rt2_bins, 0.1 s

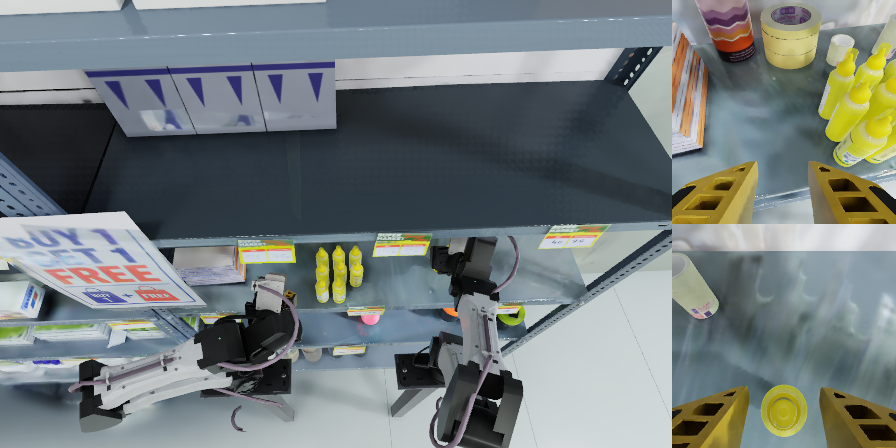R 269 -275 105, 76 0 -65, 0 -100 0, 44. L 159 143 128, 85 -16 -51, -18 -98 1, 31. Camera -183 16 984, 52 -1 -85, -4 -100 -1

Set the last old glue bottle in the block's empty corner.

0 128 128 128 128 128 128 135 128 128 128 128 128 128 171
